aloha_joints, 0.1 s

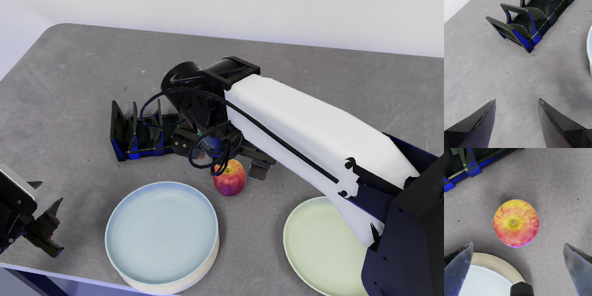R joints 49 115 103 -64 17 56, 337 -11 125, 35 -4 -93, -19 -98 -3, 84. L joints -16 20 17 -30 -13 28, 220 272 127, 84 -2 -55, -34 -81 -48, 39. Camera -27 -59 615, 62 10 -78, 16 -99 0
[-0.282, 0.345, 0.301, -0.517, -0.226, 0.480, 0.45, 0.858, 2.013, 1.797, -1.116, 0.302, 0.986, 0.96]

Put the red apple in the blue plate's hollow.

[-0.164, 0.344, 0.288, -0.455, -0.085, 0.525, 0.45, 0.858, 2.024, 1.807, -1.129, 0.309, 0.980, 0.96]
